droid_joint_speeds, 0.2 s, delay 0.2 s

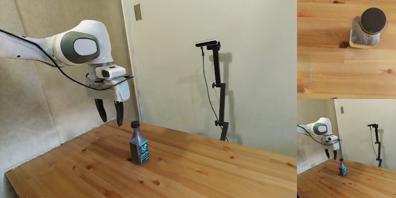R joints -8 -7 7 -106 1 101 45, 536 -11 247, 2 1 -100, -2 -100 -1, 80. Camera 166 -479 472, 76 59 -27, 58 -81 -12

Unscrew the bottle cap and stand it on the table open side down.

[0.00, 0.22, -0.01, 0.28, -0.02, -0.07, 0.00, 0.00]
